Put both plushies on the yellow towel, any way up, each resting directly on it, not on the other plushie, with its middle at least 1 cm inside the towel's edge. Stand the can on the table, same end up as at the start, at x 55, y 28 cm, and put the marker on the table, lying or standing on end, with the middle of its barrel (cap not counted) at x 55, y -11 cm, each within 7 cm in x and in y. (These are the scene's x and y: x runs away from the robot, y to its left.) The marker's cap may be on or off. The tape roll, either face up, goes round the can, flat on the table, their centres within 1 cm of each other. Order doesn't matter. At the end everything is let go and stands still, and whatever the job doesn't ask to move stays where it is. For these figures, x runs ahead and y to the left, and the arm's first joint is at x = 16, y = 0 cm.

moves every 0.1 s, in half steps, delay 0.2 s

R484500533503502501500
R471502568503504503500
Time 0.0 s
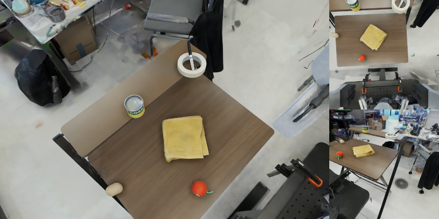C563 R566594298501600501576498565078e640510210

R451514611505508502500
R439532648505512502500
R431552671504516500500
R427566681504518500500
R425576682506522499500
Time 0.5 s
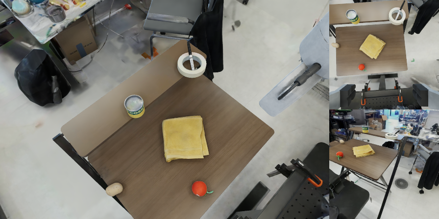C563 R558593313495600508579499562078e632506220

R425576680507522501500
R425576676510524502500
R427574675512524503500
R429576671512524503500
R431580671513524505500
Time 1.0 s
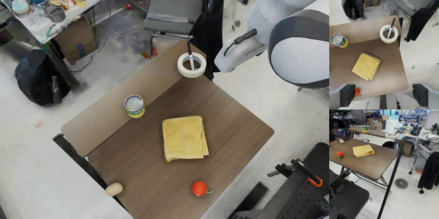C563 R545604343492599515586499551078e611505247

R432586668513524505500
R432592668513524505500
R433600665513522505500
R434606663513520505500
R438614652513518505500
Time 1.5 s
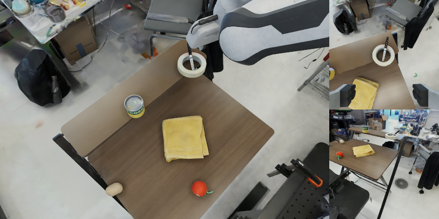C563 R534618370490596525592500539078e595516270

R443618643512518503500
R454612619510514502500
R462602598510512502500
R473584571507508501500
R481568552505506502500
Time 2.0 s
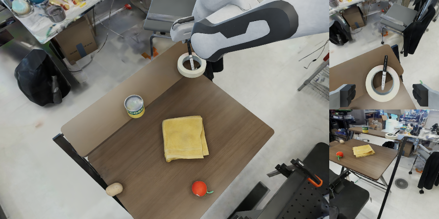C563 R525637392490594531595500531078e583533287

R488550536504506500500
R491538530
R495524522
R497516517
R499510512
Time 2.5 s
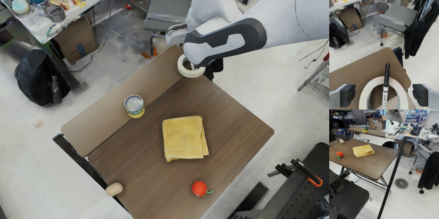C563 R523646398490594533596500529078e579543293

R500508509
R500508509
R499508507
R499508507
R500508504
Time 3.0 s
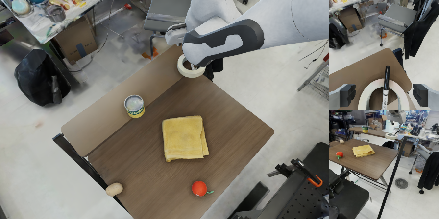C563 R522646399490594534596500528078e579545294

R500508504
R500508504
R500508504
R500508504
R500508504
R500508504
R499506503
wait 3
R499496498
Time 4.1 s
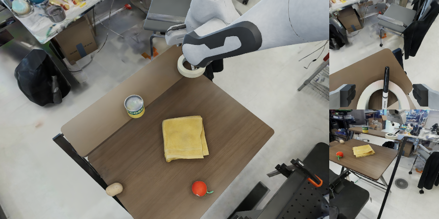C563 R523648399490593534596500527078e579546294

hold
hold
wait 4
R499520512500504500462
R498538521500506500462
R496552530500508500477
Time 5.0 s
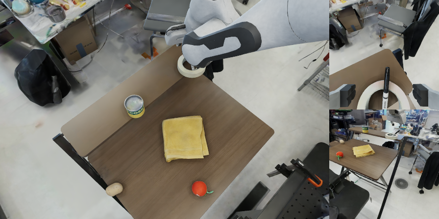C563 R522648400491593535596500527063e578547295

R495550528500506500500
R494548527500506500511
R495540522501506502500
R496534519501506502500
R497528517
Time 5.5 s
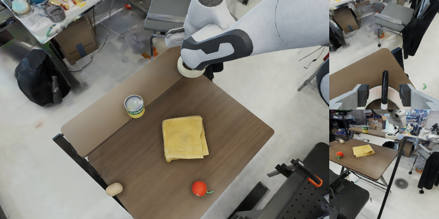C563 R523655403492593535597499523040e577553297

R498524514
R497524512501504502500
R497522512
R497524512501506502500
R499520512
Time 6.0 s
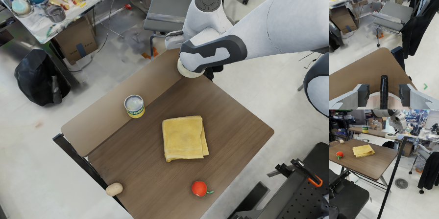C563 R523659405493593536598499521040e576557298

R498514510
R497508508
R496504506
R498504505
R499504503
